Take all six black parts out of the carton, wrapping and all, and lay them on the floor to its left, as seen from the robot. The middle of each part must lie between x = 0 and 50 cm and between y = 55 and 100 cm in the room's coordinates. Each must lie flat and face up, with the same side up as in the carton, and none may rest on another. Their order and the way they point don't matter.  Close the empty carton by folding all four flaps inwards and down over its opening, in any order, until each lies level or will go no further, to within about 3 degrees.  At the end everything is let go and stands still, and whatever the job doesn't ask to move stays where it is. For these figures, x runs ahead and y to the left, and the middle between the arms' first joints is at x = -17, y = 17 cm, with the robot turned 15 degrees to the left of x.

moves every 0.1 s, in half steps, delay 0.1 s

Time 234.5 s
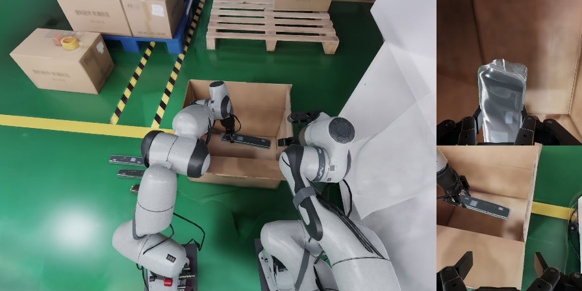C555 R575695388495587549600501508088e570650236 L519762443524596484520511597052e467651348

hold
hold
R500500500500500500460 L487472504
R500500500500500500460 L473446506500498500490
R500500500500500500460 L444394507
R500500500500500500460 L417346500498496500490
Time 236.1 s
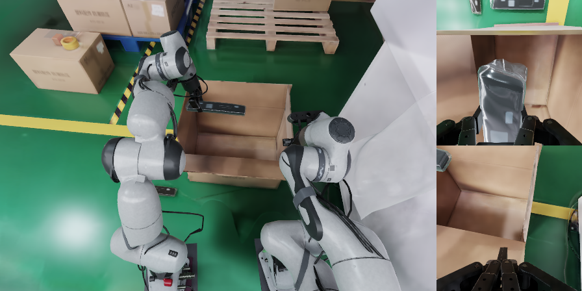C555 R575695388495587549600501508000e570650236 L476700444527596489511509599052e449633332

R526504529496504499500 L315494344495506503490
R539506545494506499500 L321502334495506503490
R563506571492510499500 L325504331495506503490
R582508593490512498500 L330504330497506504490
R596512607486514498500 L333504332498506502490
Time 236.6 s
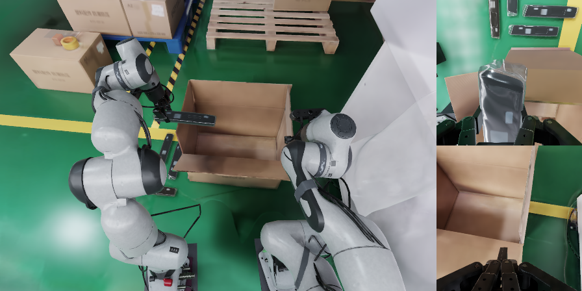C555 R578696392495587548600502506000e570645241 L441698425526596488511510599052e440625315

R602514616485514495500 L335504333498506502490
R604516621483514495500 L337504337498506502490
R604516621485512495500 L338502339497506504490
R604516621485512495500 L341516344497506504490
R604514621485512495500 L345528348497508504490
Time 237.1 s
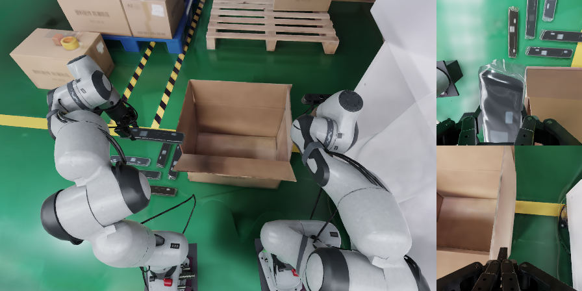C555 R593698409499591542600503496000e571629263 L408698401526596488510509599052e434622298

R595524621487512496500 L363572364496508501490
R585534622488510496500 L380610379496508501490
R560560617490506498500 L415656415498506502490
R536580613494504499500 L445688442497508504490
R507592607 L469708464497508504490
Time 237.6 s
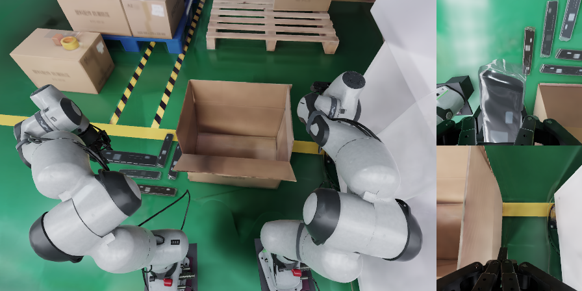C555 R608704426504594535599500488000e573622289 L383713382527596489510509599052e431622294

R484596599 L482716477495508503490
R446570580 L488716484496506501490
R416544567 L490714488498506500490
R400518550 L488714488
R396502538 L488714488
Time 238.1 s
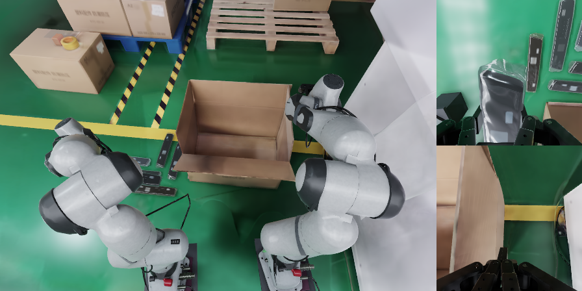C555 R600719440504594533599500489000e572622307 L379752379525596488511510599052e429625309

R398510528 L488716488
R401522524 L492718488
R401544522 L494720489496504499490
R399562520 L495720491496504499490
R406580517 L497704495496506497490
